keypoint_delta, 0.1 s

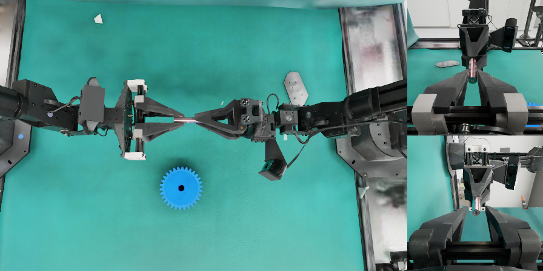R 26 532 130, -100 -1 -2, 1 -100 0, 27. L -27 531 130, 100 -1 1, 1 0 -100, 11. Camera 691, 5 98 18, 100 -5 0

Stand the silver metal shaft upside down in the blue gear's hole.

R500500500499496500499505500 L500500500500500511500500489
